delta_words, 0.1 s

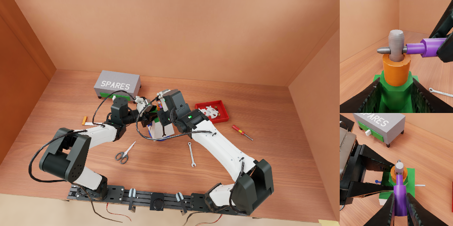R -9 661 449, -35 68 64, 87 0 49, 14. L -36 713 485, 90 18 40, 40 2 -92, 34. Camera 920, 2 83 55, 100 -2 0

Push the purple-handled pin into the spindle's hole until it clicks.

R down 1 tipaway 0 open 18 L right 2 down 4 near 3 cw 1 tipleft 1 open 26
